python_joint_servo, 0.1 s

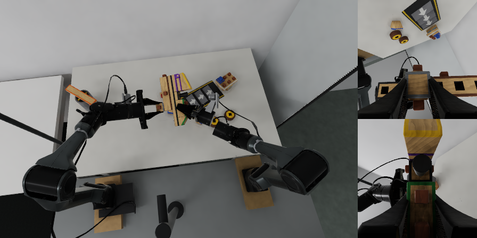R joints 29 82 -22 -30 -56 78, 269 -32 229, 51 85 -8, 36 -30 -88, 31. L joints -18 85 -50 -79 53 -45, 284 55 214, 22 -88 -43, 93 4 38, 31. Camera -46 -5 908, 37 -2 -93, -9 -100 -2
right.servo_j([0.507, 1.437, -0.383, -0.531, -0.982, 1.353])
right.gripper.move(0.031)
left.servo_j([-0.312, 1.475, -0.871, -1.375, 0.932, -0.783])
left.gripper.move(0.031)

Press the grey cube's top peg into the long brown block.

right.servo_j([0.536, 1.447, -0.382, -0.549, -0.961, 1.327])
right.gripper.move(0.000)
left.servo_j([-0.347, 1.437, -0.833, -1.460, 0.944, -0.744])
left.gripper.move(0.000)
